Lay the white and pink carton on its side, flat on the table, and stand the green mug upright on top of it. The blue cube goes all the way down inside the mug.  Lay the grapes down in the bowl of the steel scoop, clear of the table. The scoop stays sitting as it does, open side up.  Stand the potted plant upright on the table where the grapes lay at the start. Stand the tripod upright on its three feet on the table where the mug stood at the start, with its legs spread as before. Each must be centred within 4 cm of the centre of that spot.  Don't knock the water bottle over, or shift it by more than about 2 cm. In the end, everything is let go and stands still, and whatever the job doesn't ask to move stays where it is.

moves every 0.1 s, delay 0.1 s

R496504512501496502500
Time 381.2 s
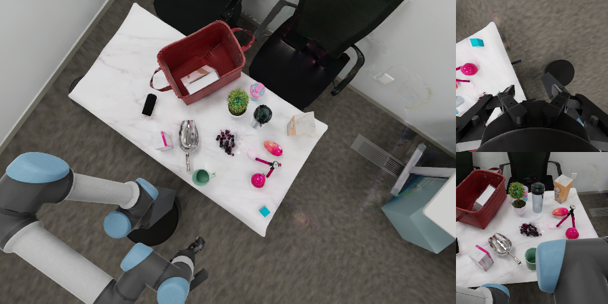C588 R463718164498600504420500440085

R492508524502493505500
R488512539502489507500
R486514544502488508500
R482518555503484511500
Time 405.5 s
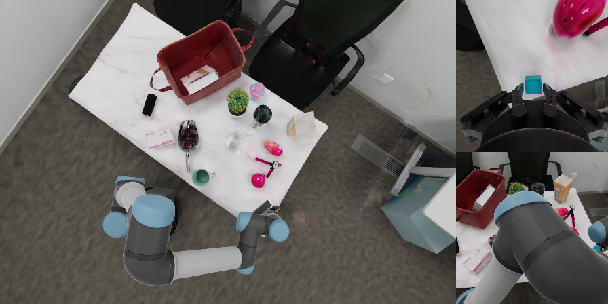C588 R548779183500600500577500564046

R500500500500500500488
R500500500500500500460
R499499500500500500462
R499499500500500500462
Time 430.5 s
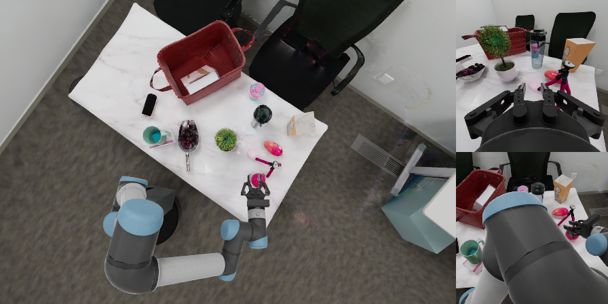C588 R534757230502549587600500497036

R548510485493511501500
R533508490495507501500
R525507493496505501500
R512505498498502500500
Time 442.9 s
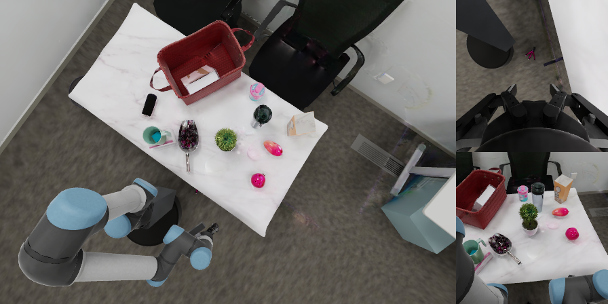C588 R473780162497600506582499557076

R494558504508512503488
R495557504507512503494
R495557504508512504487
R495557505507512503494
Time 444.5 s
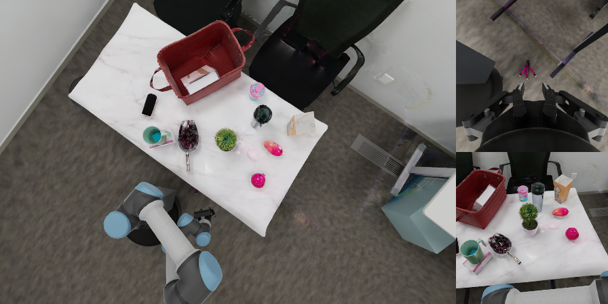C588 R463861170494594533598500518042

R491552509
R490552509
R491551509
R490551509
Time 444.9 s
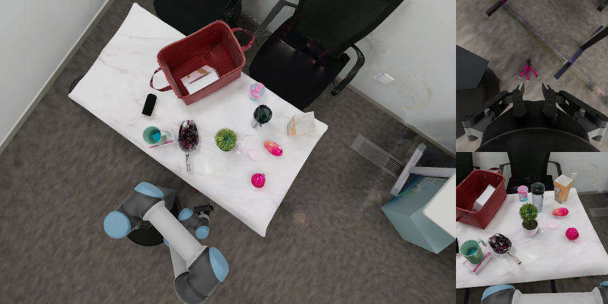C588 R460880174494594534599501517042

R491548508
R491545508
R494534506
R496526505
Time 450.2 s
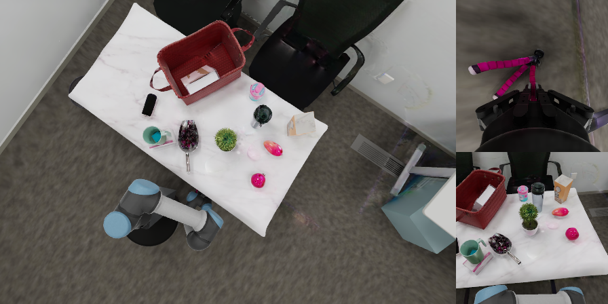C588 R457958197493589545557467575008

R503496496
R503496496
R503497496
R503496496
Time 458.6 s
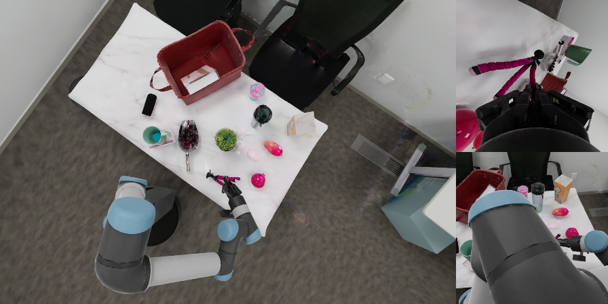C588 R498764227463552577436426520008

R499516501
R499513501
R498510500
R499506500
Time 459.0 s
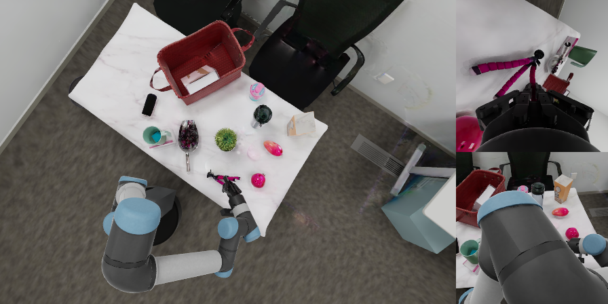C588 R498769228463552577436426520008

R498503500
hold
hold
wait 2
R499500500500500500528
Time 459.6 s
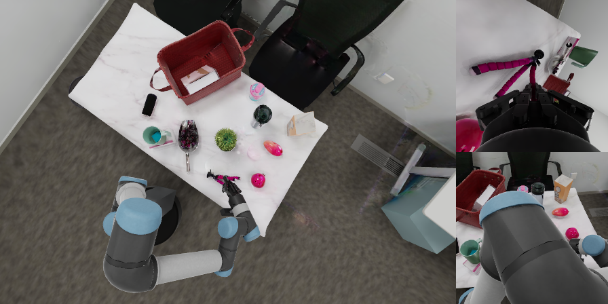C588 R497771228463552577436425520008

R500500500500500500528
R500500500500500500528
R500500500500500500517
R500500500500500500506
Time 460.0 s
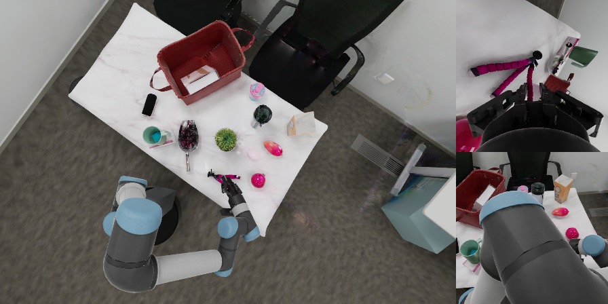C588 R497771228463552577436425520033

hold
hold
R503495493
R507491486
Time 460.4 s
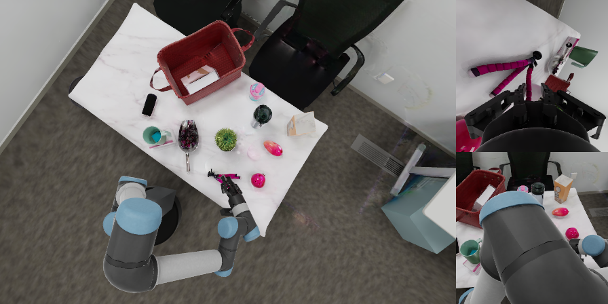C588 R497770228463552577436425519036

R510482476497504498500
R511476472493509496500
R504476483484518492500
R496480497479524490500
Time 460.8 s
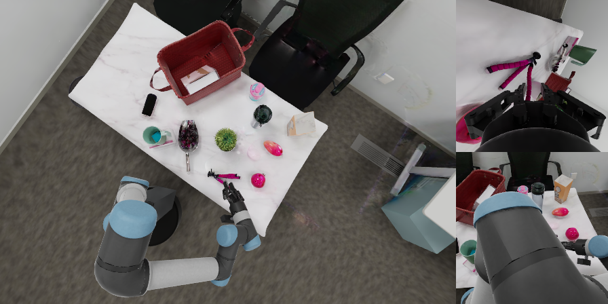C588 R500764220470557576436429528036

R489484509475528488500
R488485510476528488500
R488489512475528488500
R488491512476528488500
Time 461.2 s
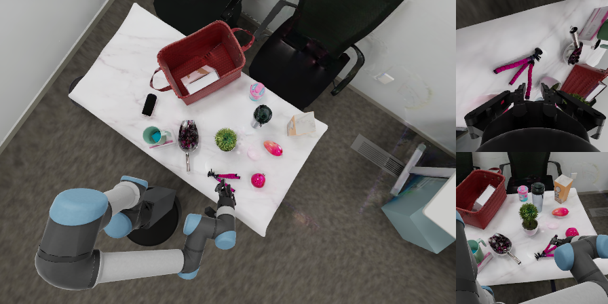C588 R497759222504580559444453568036

R488495514476528488500
R488497514476527488500
R488500514476527489500
R487502514476528489500
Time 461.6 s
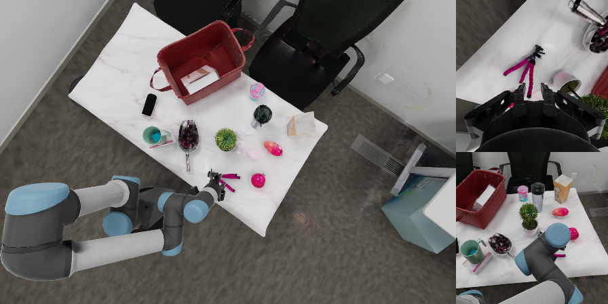C588 R493758226533591525468485594036

R487504515476528488500
R487506516475528488500
R488507515476526489500
R489507515477526489500
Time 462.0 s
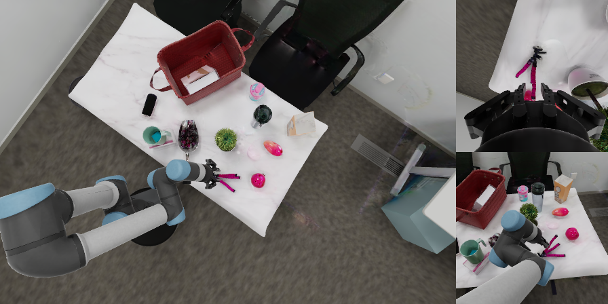C588 R488759231548586482504518598036

R490507513481522491500
R492506512484519492500
R494504508489513495500
R496503507491509495500
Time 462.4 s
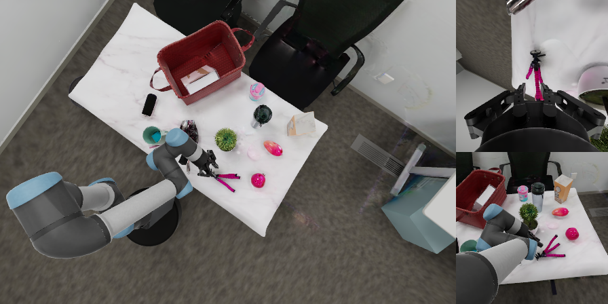C588 R484761236547573450533538586036

R498501504496504498500
R500501503
hold
hold
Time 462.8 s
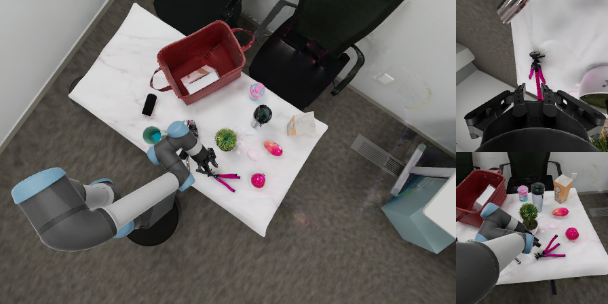C588 R484762237546568443539542582036

hold
R508506500497496503500
R515513498495493506500
R523524491494492507500
R525528486495493506500
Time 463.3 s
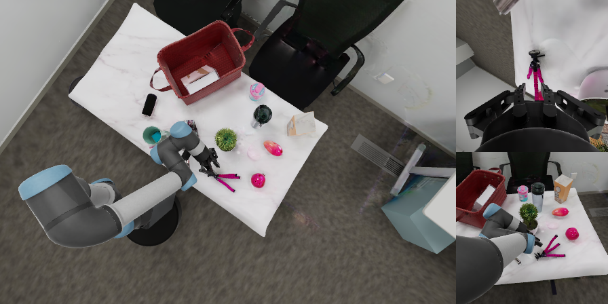C588 R487765236546568443532547582036

R523529482497496503500
R518525481
R511519484
R508515488
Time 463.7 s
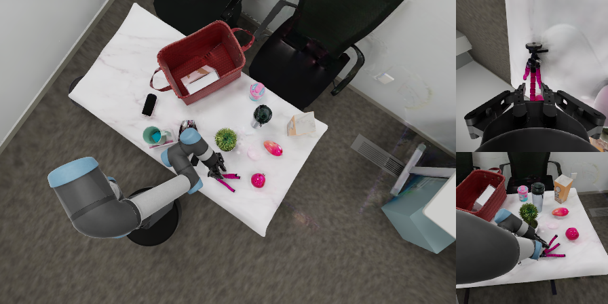C588 R495774231547568443527550582036

R503508494
R501505496
R499502498500500501464
R499502499500500500464
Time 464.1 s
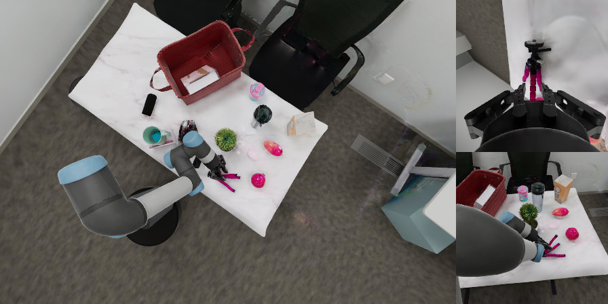C588 R496777229547568443526550582035

R499501499500500500466
R499500499500500500480
R499500499500500501492
R500500499500500500491
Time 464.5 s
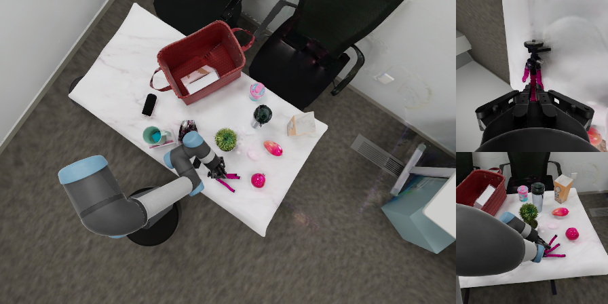C588 R496777228546568443526551582008

R500500500500500500491
hold
hold
hold
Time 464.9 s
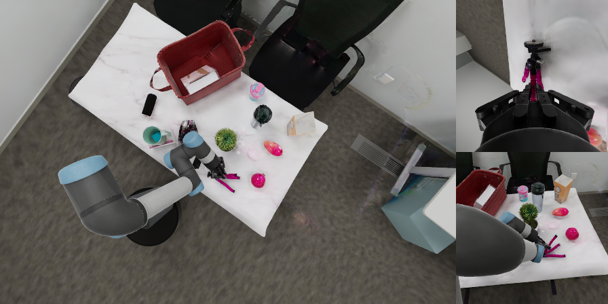C588 R496777228546568443526551582008

hold
R500490500
R500480500
R498463501506504504491
R496453502512507509491
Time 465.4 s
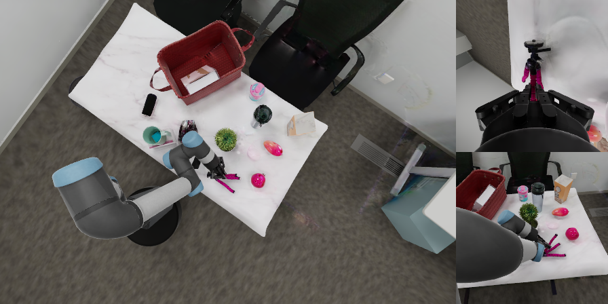C588 R496773228545569443526551582008

R493457503521513516491
R491469503525516521491
R489481503528518523491
R489484503528518523491
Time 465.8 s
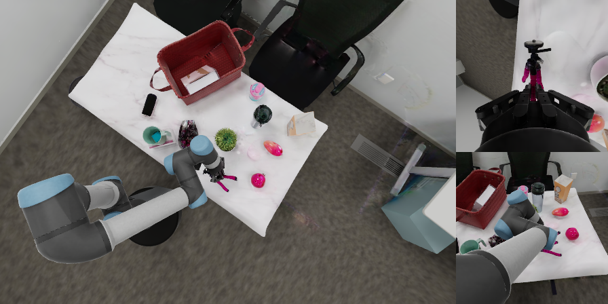C588 R493760229520589458531535589008

R489488504528518523491
R490490504528518523491
R490492504527518522491
R491493504527517522491
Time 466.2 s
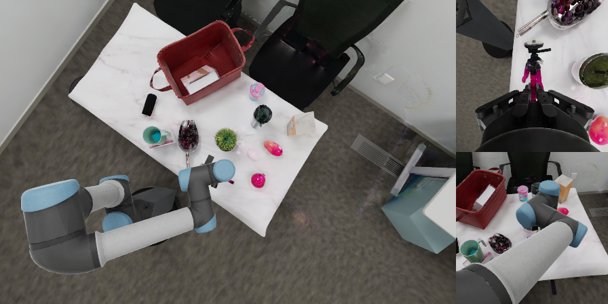C588 R488756231485599492544514589008

R491494504526517522491
R492496503525516521491
R492498503524515520491
R493500503523514519491
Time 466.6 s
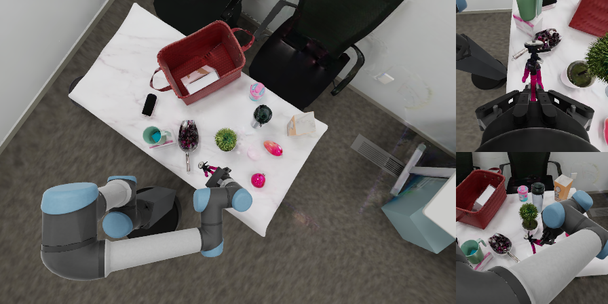C588 R484754233461587529560500580008

R493504503522514519491
R494506502521514518491
R495516502518511515491
R495525502515509512491
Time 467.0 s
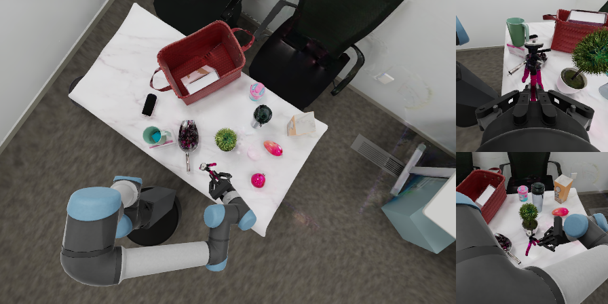C588 R481755234450564559574496567008

R497529501508505507491
R498525500504503504491
R500514500
R499507500
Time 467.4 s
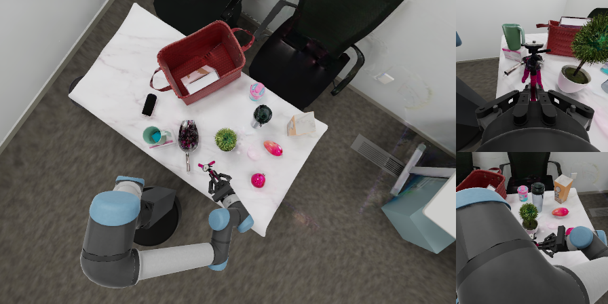C588 R481763234450553568578495562008

hold
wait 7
R500501499
R500502499
R500502499
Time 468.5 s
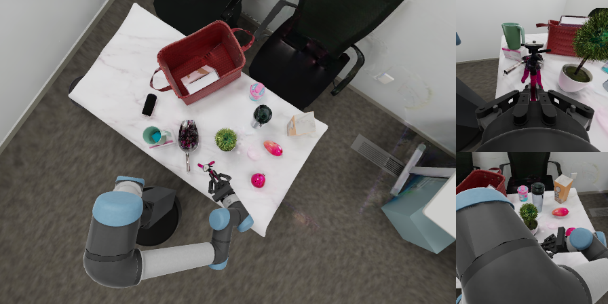C588 R480765234449553568579496562008

R499503500501500500491
R499503500
R499503499502501501491
R500502499
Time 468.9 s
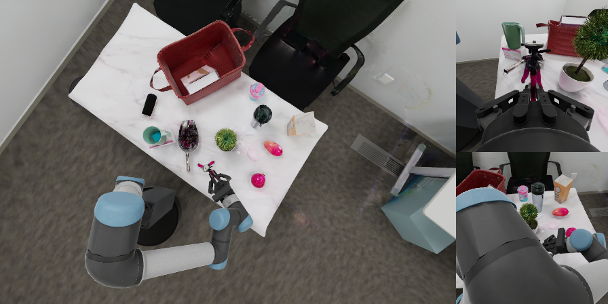C588 R480766234449552569579495562008

hold
R499502500
R499502500501501500491
R499503500
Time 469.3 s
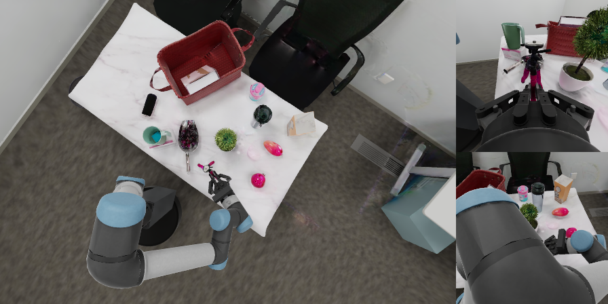C588 R480766234450551570579495561008

R500502500502501500492
R500503499
R499502499
R499503499501500501492
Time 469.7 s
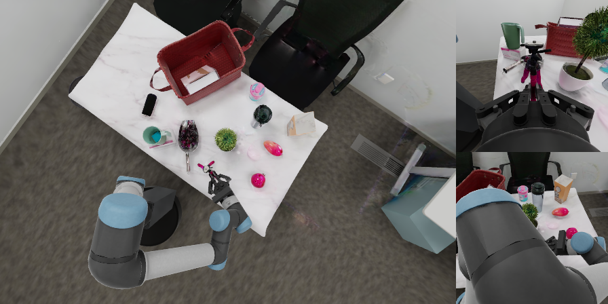C588 R480767234450550571580494560008

hold
R500502499
R500501499501501500492
R499501499
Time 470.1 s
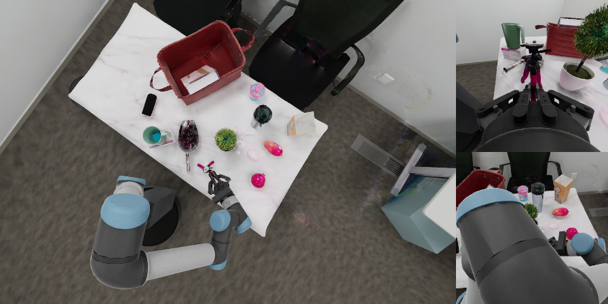C588 R480768233450548572580494560008

R499501499
R499502499
R499502498501500500492
R499501498
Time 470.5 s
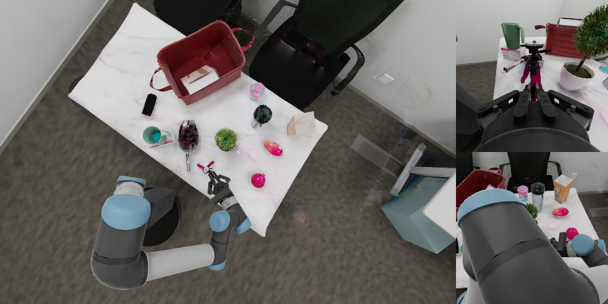C588 R479769233451548573581493559008

R499501498
R499500498
R498501498
R498500498
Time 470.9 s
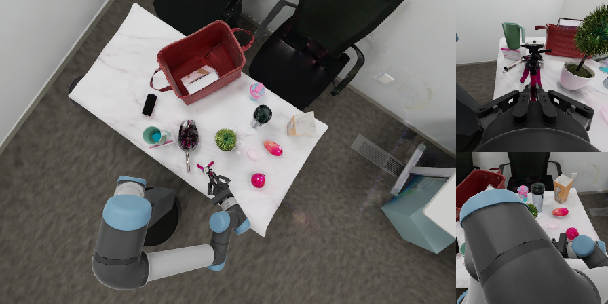C588 R479769232451547573581493559008

R498500498
R499500498
R498500497
R498500497
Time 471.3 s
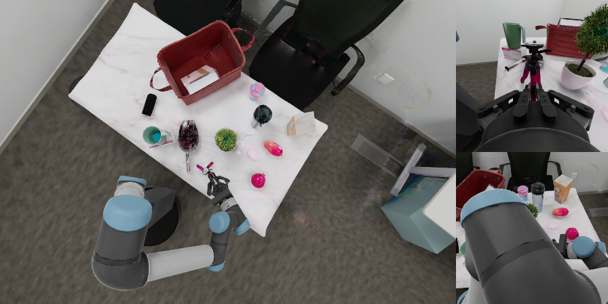C588 R479769232451547573581493559008

R498500497
R498500498
R498500497
R498499497
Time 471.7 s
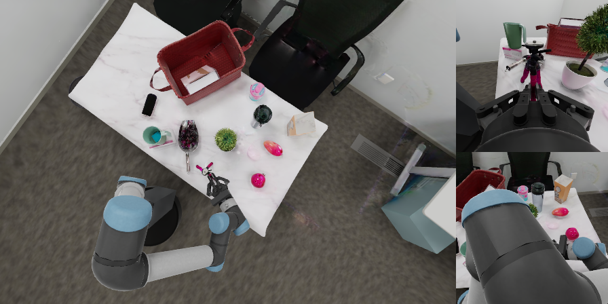C588 R478770231451547573581493559008

R499499497
R499499498
R498499498
R498500497
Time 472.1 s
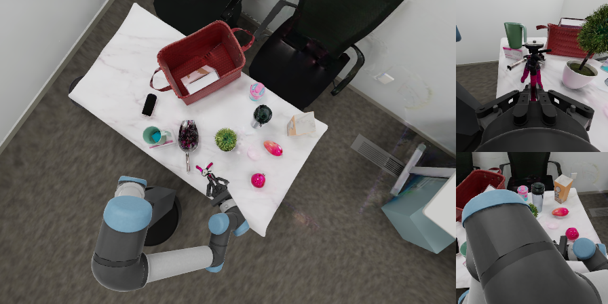C588 R478770230451547573581493559008

R498500497
R499499497
R498499498
R498499497
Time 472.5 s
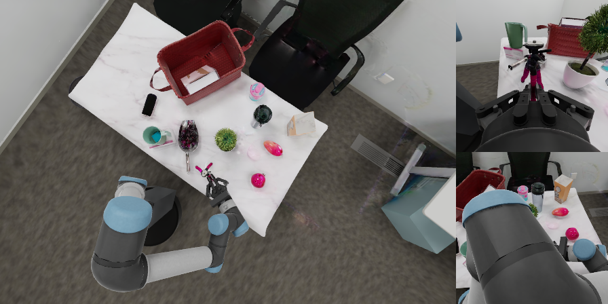C588 R477770229451547573581493559008

R498500497
R499500497
R499499497
R499499498
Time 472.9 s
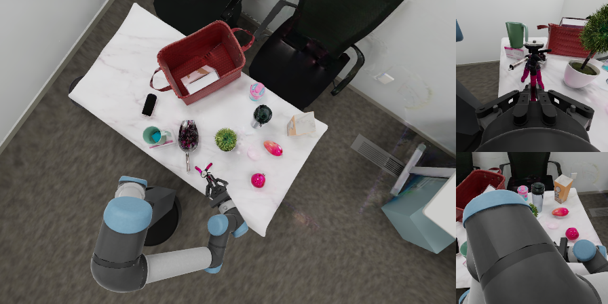C588 R477770229451547573581493559008

R498499497
R498500498
R498500497
R498499497
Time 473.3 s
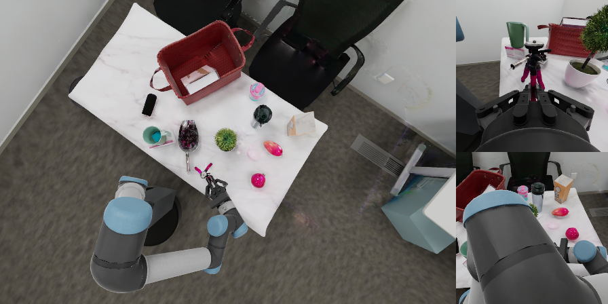C588 R476771228451547573581493559008

R498499497
R498499498
R499500498
R499499497
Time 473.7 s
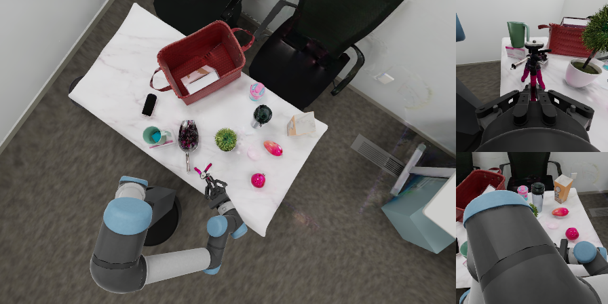C588 R476771227451547573581493559008

R498499497
R498500497
R498500497
R499499497
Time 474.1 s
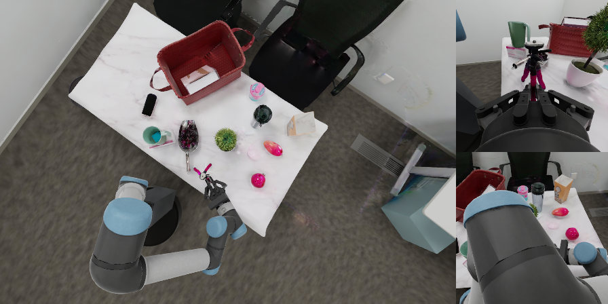C588 R475771226451547573581493559008

R499499498
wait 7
R501498501
R502496502
R505496505498500499492
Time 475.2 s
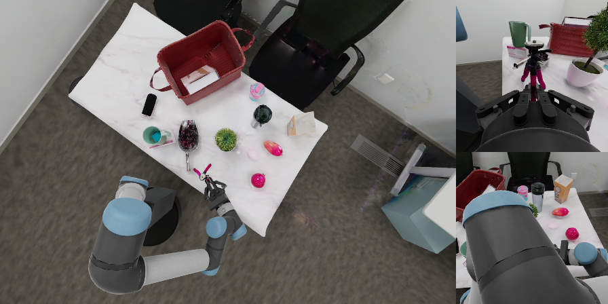C588 R475771226451547573581493559008

R507497507
R508498508498500498492
R508499508498500498492
R506501506
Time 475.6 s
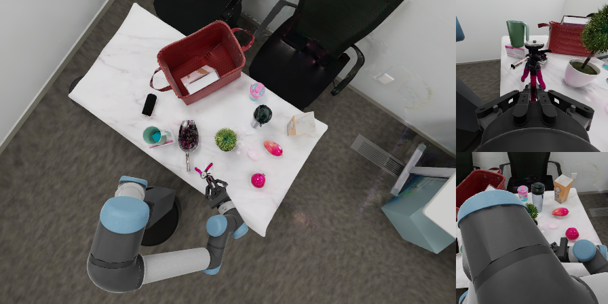C588 R477770228451549572580493559008

R504502504
R501502500
R500502499
R498502498
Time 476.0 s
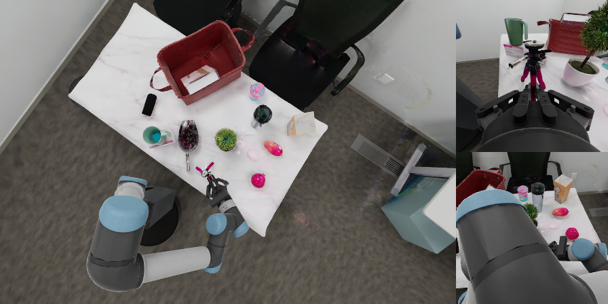C588 R478770229452551571580493559008

R498502497
R497502497
R497501497
R497501497
